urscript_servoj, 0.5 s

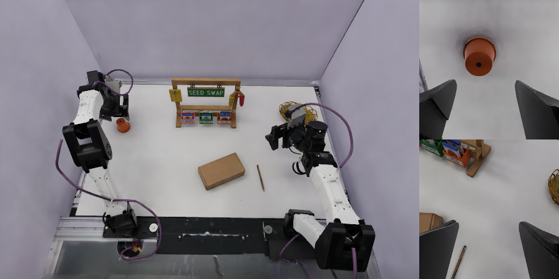R joints -4 61 42 -9 -27 -15, 330 -253 199, 81 40 -43, 44 -90 0, 78. L joints 15 122 105 -51 8 13, 458 420 101, 38 -4 -92, 1 -100 4, 80. Camera -149 10 974, 50 0 -87, 1 -100 1
servoj([-0.0659, 1.0599, 0.7269, -0.1495, -0.4631, -0.2533]) # right
rq_move(35) # right
servoj([0.2573, 2.1323, 1.8354, -0.8898, 0.1446, 0.2276]) # left
rq_move(30) # left

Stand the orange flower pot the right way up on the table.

rq_move(34) # right
servoj([0.2609, 2.1478, 1.8529, -0.9312, 0.1094, 0.2693]) # left
rq_move(28) # left
